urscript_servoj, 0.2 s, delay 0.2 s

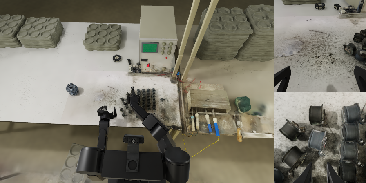R joints -42 -7 50 -58 -26 -37 60, 570 38 34, 51 6 -86, 12 -99 0, 21. L joints -3 -6 2 105 4 0 -31, 453 233 93, 95 1 -32, 0 -100 -2, 99. Camera -95 -35 1268, 51 3 -86, 3 -100 -1
servoj([-0.7293, -0.1159, 0.8739, -1.0039, -0.4577, -0.6462, 1.0481]) # right
rq_move(201) # right
servoj([-0.0544, -0.0986, 0.0292, 1.8373, 0.0781, 0.0045, -0.5473]) # left
rq_move(3) # left

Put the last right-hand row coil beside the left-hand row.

servoj([-0.7851, 0.1413, 0.8937, -1.3109, -0.5797, -0.4677, 1.1473]) # right
rq_move(138) # right
